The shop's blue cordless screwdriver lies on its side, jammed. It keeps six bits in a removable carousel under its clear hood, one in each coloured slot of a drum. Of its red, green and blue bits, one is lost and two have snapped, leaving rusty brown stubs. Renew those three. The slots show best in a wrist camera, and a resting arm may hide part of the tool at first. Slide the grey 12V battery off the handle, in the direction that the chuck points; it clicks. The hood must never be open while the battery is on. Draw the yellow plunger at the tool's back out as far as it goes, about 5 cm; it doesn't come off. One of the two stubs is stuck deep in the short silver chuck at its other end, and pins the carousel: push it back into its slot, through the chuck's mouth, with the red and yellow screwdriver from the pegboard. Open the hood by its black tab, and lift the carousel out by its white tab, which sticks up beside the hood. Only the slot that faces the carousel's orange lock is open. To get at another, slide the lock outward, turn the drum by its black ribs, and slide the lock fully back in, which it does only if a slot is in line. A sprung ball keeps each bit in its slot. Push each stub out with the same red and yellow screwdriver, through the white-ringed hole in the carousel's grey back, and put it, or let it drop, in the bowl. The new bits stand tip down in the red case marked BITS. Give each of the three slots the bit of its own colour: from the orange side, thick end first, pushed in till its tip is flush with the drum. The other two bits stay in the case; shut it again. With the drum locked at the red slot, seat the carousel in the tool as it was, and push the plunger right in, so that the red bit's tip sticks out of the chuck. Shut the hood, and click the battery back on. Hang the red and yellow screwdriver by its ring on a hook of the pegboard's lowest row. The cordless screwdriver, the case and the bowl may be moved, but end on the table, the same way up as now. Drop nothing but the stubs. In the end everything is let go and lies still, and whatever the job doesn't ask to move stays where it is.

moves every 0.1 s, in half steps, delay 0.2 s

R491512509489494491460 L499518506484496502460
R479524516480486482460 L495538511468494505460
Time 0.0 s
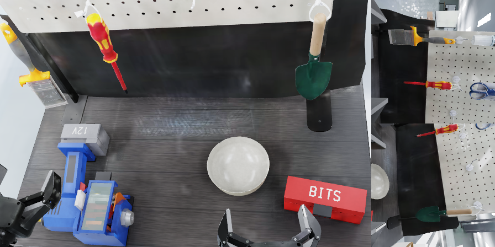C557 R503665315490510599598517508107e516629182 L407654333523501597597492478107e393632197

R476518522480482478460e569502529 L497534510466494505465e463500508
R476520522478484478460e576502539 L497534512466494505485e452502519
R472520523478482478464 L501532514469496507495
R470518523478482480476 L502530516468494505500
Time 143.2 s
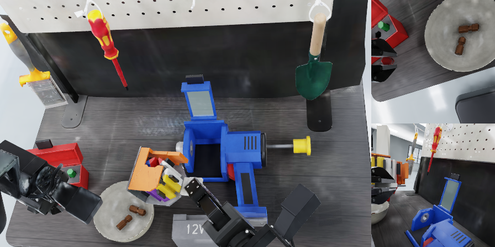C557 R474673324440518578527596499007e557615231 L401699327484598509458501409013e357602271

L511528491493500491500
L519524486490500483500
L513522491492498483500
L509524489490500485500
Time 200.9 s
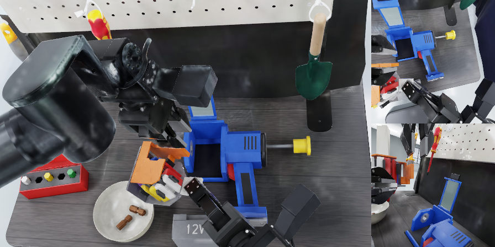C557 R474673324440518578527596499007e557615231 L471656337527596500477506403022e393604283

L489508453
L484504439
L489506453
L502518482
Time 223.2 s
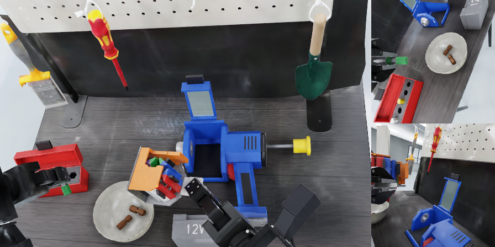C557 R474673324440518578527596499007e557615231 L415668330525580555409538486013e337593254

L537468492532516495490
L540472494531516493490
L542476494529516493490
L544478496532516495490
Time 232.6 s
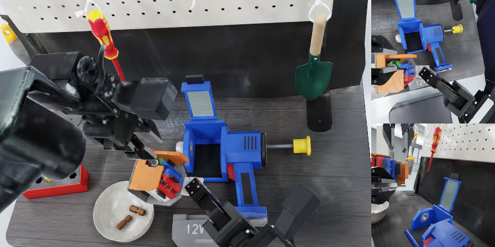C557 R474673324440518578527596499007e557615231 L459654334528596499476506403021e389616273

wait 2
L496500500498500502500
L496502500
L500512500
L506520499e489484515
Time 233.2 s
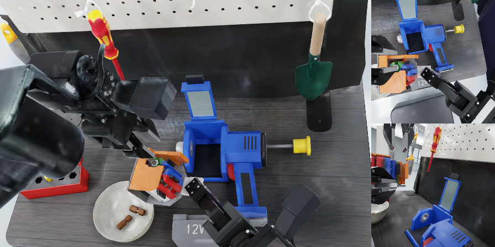C557 R474673324440518578527596499007e557615231 L458655334527596499476506403021e388615274

L508526497e488480517
L500522502
L504524500
L508526497
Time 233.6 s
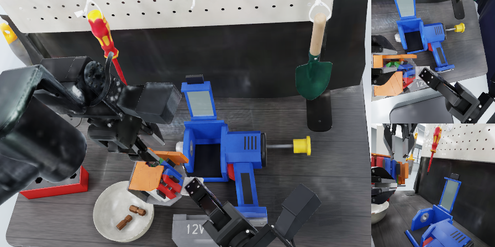C557 R474673324440518578527596499007e557615231 L459659334527596499476506403021e387613275

L506518495e500494504
L502508496e497492506
L498484500
L500468500
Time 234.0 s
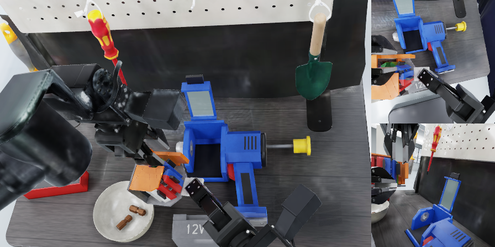C557 R474673324440518578527596498007e557615231 L460662334527596499476505403021e388612276

L520470502
L538480502e524478524
L550490499e533476525
L547492503
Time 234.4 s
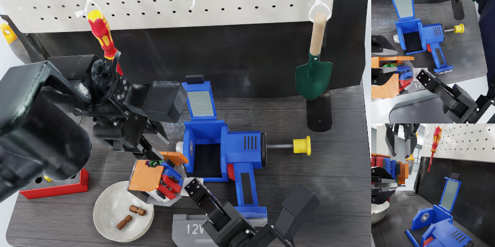C557 R474673324440518578527596499007e557615231 L464658333527596498476505403021e389610278

L532510499
L518526498
L510536497
L511538493e508500501
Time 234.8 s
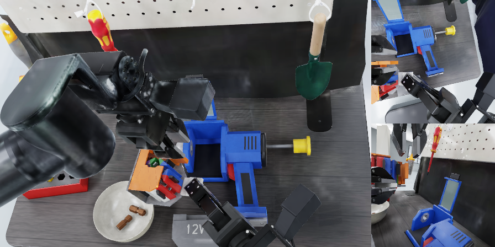C557 R474673324440518578527596499007e557615231 L471659335527596500476506403021e394608280

L510524503e509490509
L504504520
L507496527
L509496525
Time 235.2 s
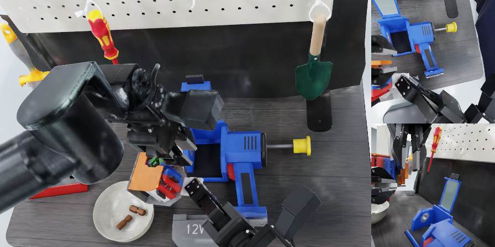C557 R474673324440518578527596499007e557615231 L472664335527596498476505403021e396608281

L504496516
L503496506
L498482502
L492466501
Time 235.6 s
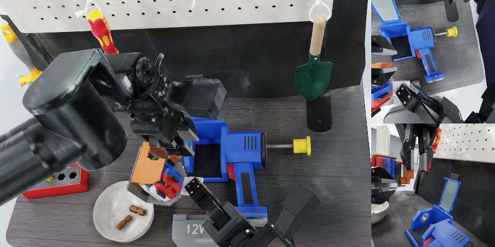C557 R474673324440518578527596499007e557615231 L473664338527596498476505403021e398606282

L490458503e479478516
L490460503e479476516
L492476503
L498492500
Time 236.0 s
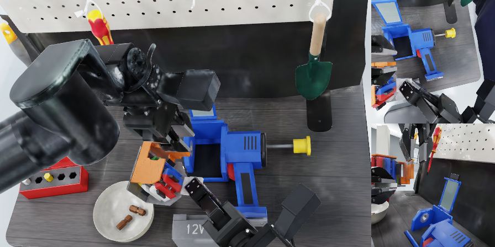C557 R474673324440518578527596499007e557615231 L471657338527596499476505403021e396604284

hold
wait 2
L497500486502514500500
L493502473506530499500
L489504469508534499500
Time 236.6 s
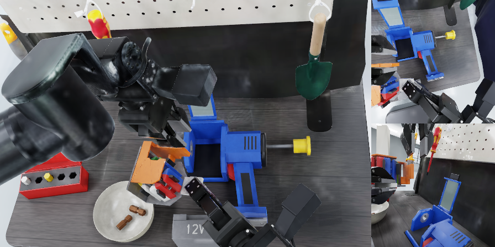C557 R474673324440518578527596499007e557615231 L471656338527596499472507404021e393603284

L489506467508534501500
L489506467510534501500
L487506467510532499500
L485506471508532499500
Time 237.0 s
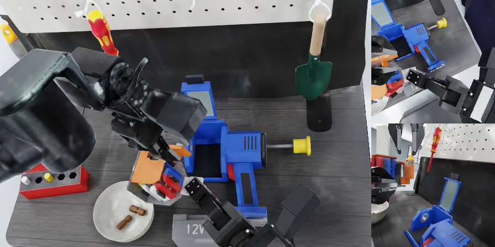C557 R474673324440518578527596499007e557615231 L469656331527596498449513415021e386603283

L485506471508534499500
L485504471510534499500
L483504474510532499500
L483504476510532499500
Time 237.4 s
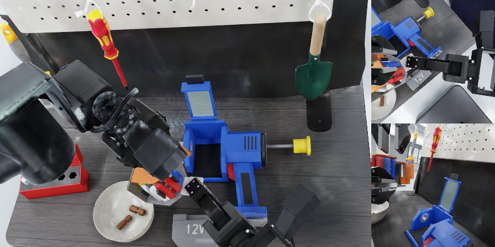C557 R474673324440518578527596499007e557615231 L466657325527596497429518431021e378602282

L482504476510534501500
L482504476510534501500
L482502478510532499500
L482504480510532499500
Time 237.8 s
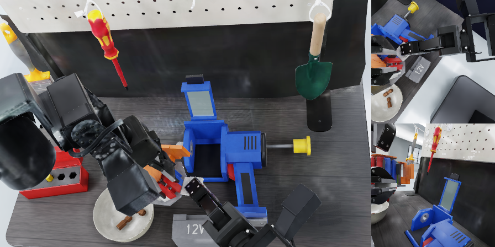C557 R474673324440518578527596499007e557615231 L463658319527596497415522453021e372600281

L480504480512534499500
L491516489506520499500
L502526498
L510532499
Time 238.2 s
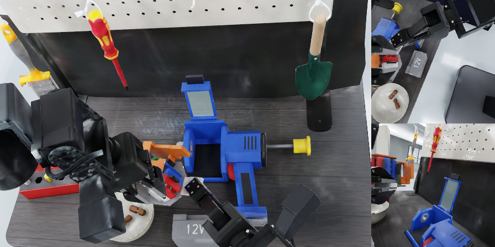C557 R474673324440518578527596499007e557615231 L460660315527596497407526472021e369599281

L510534495
L516518500498492500500
L522502504496484500500
L523496506494476501500
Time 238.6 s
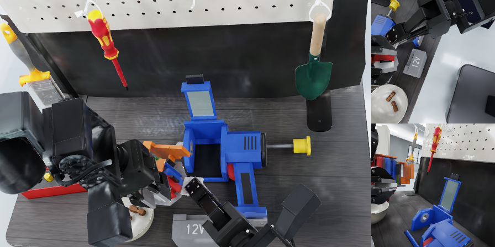C557 R474673324440518578527596499007e557615231 L462665316527596498408525470021e371600280

L519496504492470501500
L517496504490468499500
L515494507490468499500
L515496507492468499500
